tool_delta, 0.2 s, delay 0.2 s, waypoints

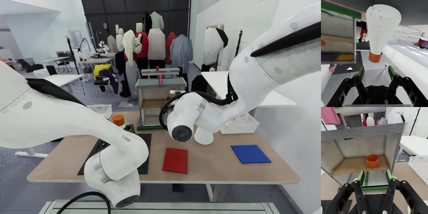R 58 364 690, -1 19 98, 100 1 1, 68. L -223 377 531, -33 -9 94, -93 23 -30, 78. Camera 547, -2 47 88, 100 4 0

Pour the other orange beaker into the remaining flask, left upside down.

R501492505501500500501 L479502506485498443501
